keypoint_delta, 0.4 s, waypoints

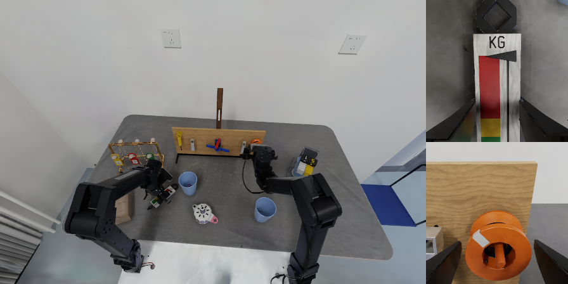R 225 699 595, 9 21 97, 100 0 -9, 69. L -237 826 390, 10 99 11, 75 0 -67, 40. Camera 845, 1 75 67, 100 -1 0

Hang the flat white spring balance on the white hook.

R501488430493501500502502501 L510437517479502542499488529
